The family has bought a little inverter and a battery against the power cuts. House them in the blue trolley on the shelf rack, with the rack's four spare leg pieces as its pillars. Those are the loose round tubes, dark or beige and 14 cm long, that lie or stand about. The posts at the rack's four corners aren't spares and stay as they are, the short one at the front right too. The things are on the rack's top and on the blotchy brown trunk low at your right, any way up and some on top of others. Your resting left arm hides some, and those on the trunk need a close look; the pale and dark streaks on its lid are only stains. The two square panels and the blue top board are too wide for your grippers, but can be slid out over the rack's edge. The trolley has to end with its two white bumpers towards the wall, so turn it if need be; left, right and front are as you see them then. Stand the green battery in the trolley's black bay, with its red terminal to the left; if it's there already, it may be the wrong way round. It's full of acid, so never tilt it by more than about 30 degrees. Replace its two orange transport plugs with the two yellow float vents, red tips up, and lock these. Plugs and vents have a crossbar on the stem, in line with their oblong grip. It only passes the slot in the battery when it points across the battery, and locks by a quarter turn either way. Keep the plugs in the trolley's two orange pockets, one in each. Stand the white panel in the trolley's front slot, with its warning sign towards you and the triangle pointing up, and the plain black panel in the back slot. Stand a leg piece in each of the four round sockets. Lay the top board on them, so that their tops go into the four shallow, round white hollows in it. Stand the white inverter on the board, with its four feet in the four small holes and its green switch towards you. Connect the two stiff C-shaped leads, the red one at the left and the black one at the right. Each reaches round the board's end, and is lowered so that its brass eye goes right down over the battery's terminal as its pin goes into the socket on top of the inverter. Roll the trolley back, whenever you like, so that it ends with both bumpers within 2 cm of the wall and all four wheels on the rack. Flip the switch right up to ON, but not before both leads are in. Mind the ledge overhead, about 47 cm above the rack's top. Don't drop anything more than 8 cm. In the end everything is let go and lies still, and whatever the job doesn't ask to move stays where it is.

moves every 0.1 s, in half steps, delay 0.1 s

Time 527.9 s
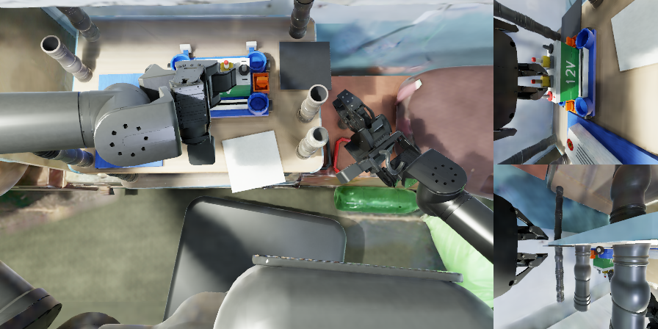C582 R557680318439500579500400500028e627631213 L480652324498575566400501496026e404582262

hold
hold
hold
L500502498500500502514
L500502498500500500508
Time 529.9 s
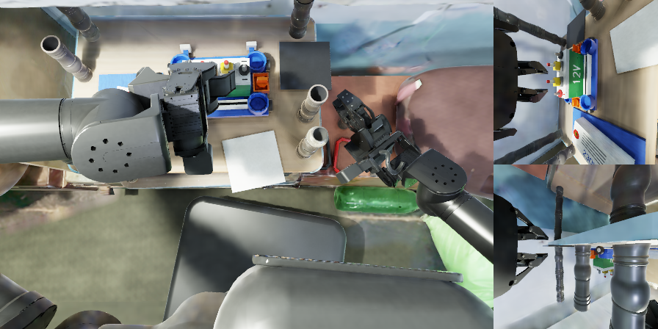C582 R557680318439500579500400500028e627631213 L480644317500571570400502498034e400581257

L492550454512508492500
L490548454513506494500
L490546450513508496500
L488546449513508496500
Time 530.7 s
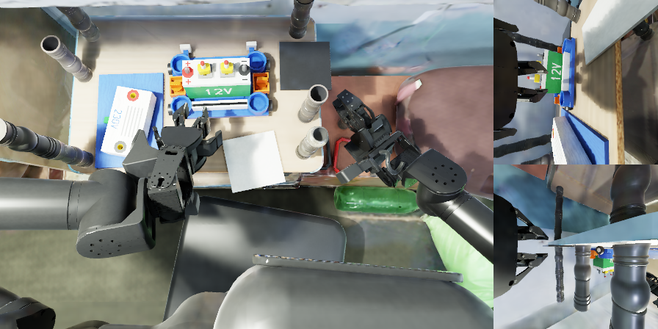C582 R557680318439500579500400500028e627631213 L476658300511552585401507509034e392596244

L483534446513502506500
L479532432518504513500
L480528415523506522500
L489534409518512525500
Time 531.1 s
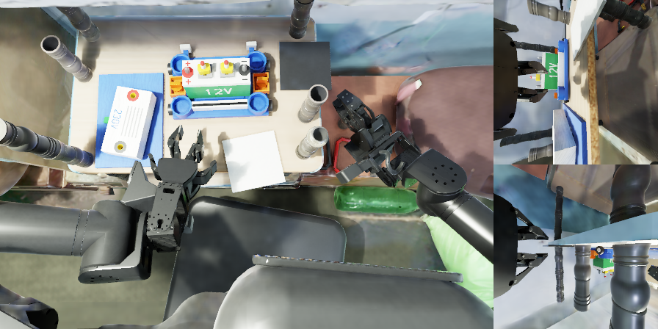C582 R557680318439500579500400500028e627631213 L472662287509538592401495512034e392603241

L498532415516518525500
L503530423516520527500
L508530428514522527500
L513526435512524526500e499524480
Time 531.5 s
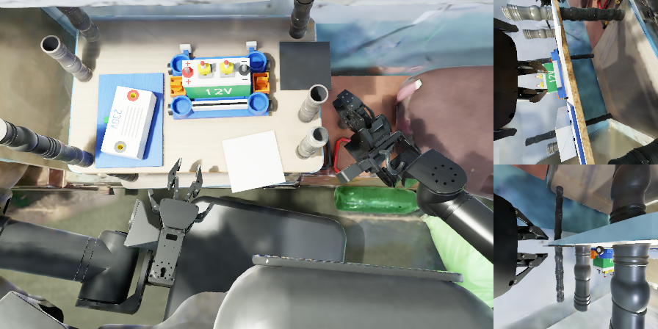C582 R557680318439500579500400500028e627631213 L473667272516528594406475524034e393608239

L513526437512524526500e498522475
L513524447513520529500
L516522456513520529500
L520518463513518529500
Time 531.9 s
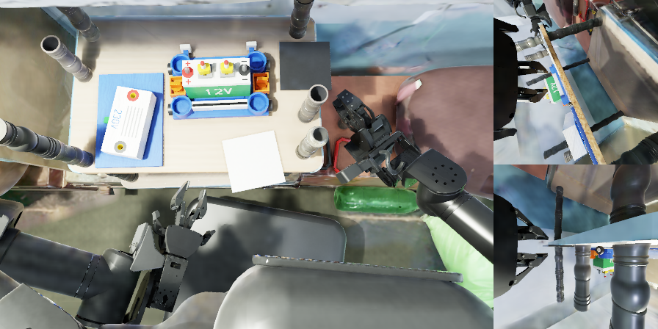C582 R557680318439500579500400500028e627631213 L476672261526523594418454534034e395613238

L519518469515516531500
L524516476517516529500e518534499
L523514482517514529500e515534492
L521514485517510531500
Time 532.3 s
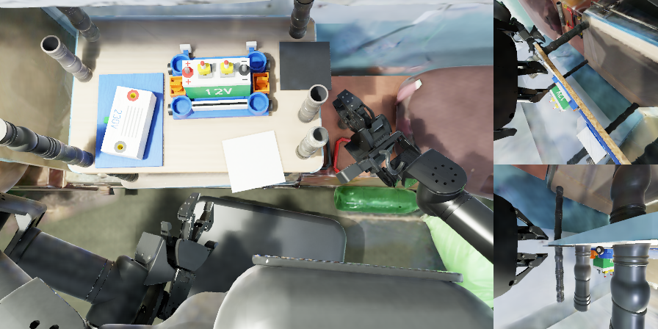C582 R557680318439500579500400500028e627631213 L480675256532518593435433535034e399619240

L522510490519510530500
L524510492519510530500
L524512492519510530500e522538488
L525510496519510530500e518538479
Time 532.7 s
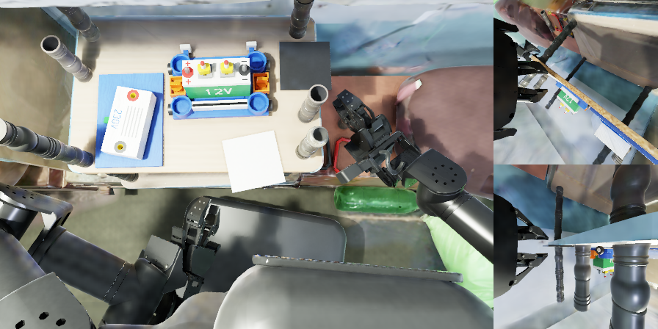C582 R557680318439500579500400500028e627631213 L484677255535512593454416528034e405627240

L523510498519508530500
L524508500521508530500
L524510500521508530500
L524510502521508530500e524534480
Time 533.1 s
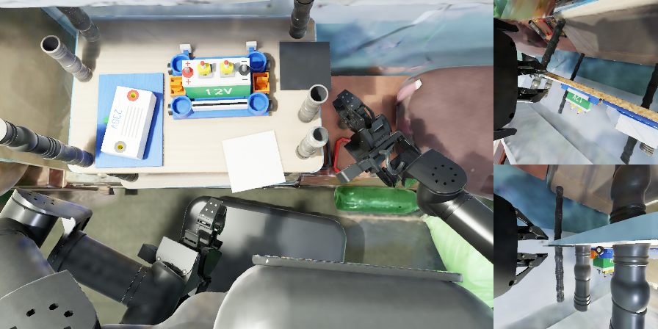C582 R557680318439500579500400500028e627631213 L489679255539506592476404516034e409633238

L524508504521508530500e522532477
L518508501518504525500
L518506503515504521500
L512506502511504516500
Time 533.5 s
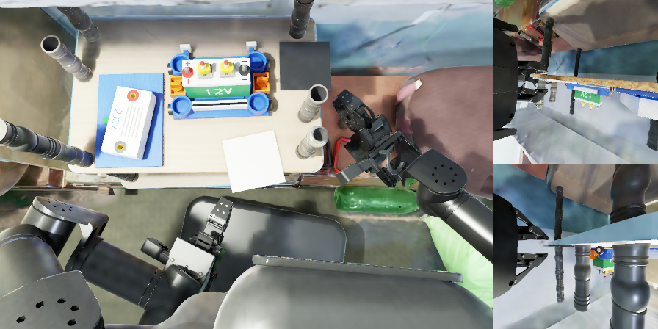C582 R557680318439500579500400500028e627631213 L493680256542501591495400503034e414639236

L510504502508504512500
L506502499503502505500
hold
hold
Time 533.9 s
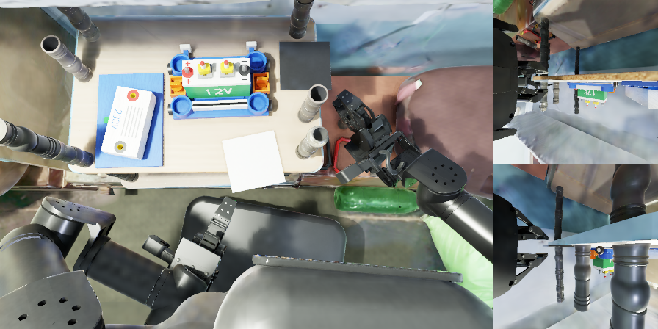C582 R557680318439500579500400500028e627631213 L494680256543500590500400500034e416640236

hold
L508502515
L511502528
L510498528
L508498524
